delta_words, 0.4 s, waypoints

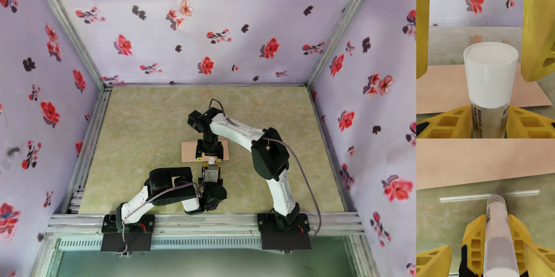R 9 870 422, -2 98 -18, 100 1 -5, 59. L 19 918 411, 6 12 99, 100 -3 -5, 25. Camera 960, 0 86 51, 100 0 0

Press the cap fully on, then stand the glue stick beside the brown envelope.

R right 55 up 30 near 9 tipnear 1 tipright 1 open 1 L left 2 up 1 away 2 ccw 1 close 25
